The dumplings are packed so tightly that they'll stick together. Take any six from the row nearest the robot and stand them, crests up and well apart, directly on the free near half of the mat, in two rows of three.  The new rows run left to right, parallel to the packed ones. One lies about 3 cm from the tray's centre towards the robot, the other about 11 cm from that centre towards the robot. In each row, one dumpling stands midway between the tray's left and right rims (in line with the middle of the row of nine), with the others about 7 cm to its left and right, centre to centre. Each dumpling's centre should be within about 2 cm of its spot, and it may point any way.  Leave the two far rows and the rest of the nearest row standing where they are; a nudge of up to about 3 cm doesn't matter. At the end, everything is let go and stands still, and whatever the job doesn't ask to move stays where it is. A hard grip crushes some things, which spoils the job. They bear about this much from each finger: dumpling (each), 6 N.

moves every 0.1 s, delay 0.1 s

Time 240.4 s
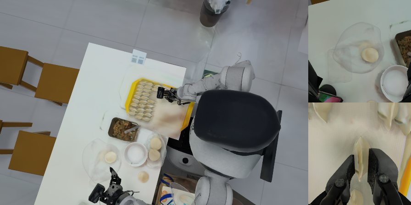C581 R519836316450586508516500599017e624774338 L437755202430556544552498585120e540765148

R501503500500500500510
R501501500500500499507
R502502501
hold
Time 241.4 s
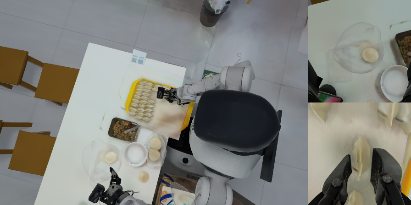C581 R519836316452587508516500599026e623775337 L437755202430556544552498585120e540765148

R489474496
R481469493500499502500
R468478486500498502500
R461491482500497502500
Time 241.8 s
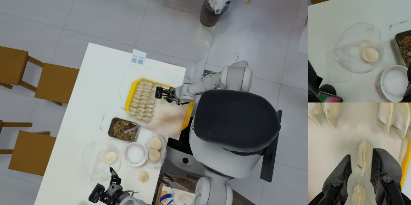C581 R514827314452587508515499599026e617778337 L437755202430556544552498585120e540765148

R463500483
R469502486
R478503489500498500500
R483501491e480504500
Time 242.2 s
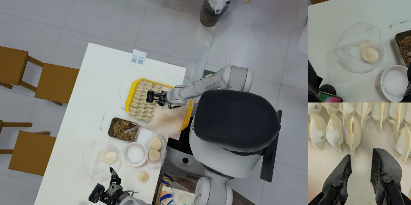C581 R501828309451587507513500599026e605783334 L437755202430556544552498585120e540765148

R491500496e489501503
R496499498
hold
hold
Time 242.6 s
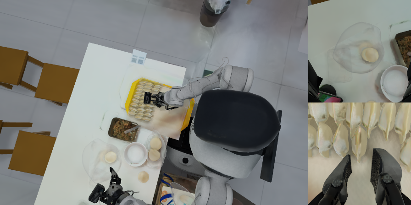C581 R499828308451587506512500599026e602784334 L437755202430556544552498585120e540765148

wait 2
R496508500500502500500
R492517500500503500500
R492519499
R493517500
R494512500
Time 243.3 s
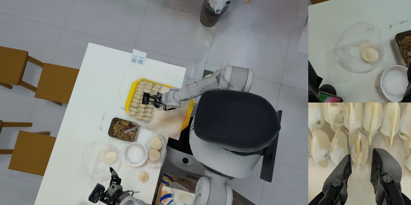C581 R496835308451587508515500599026e600785332 L437755202430556544552498585120e540765148

R495509500
R497504500500500500489
R499502500500500500489
R499500499499500500492
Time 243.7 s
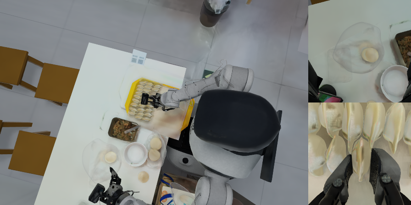C581 R495837308451587508515499599018e599786331 L437755202430556544552498585120e540765148

hold
R502494500
R506490500
R510479499
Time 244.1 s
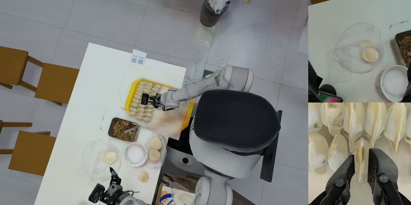C581 R496835307451587507515500599017e600785332 L437755202430556544552498585120e540765148

R513471498e504495514
R507479498e501496512
R501492499
hold
